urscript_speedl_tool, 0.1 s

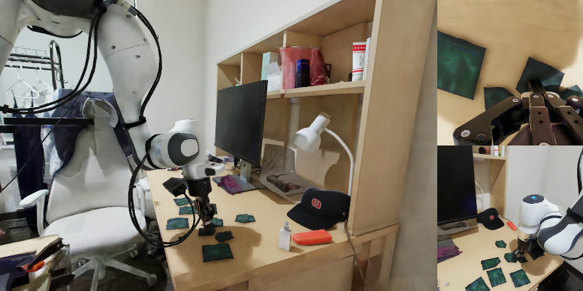R -29 371 629, 20 98 -8, -43 16 89, 0. Camera 390, 0 16 99, 100 -2 0

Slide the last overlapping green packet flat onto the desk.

speedl(in_tool([0.033, -0.003, -0.004, 0.00, 0.00, 0.00]), a=5)
rq_move(254)
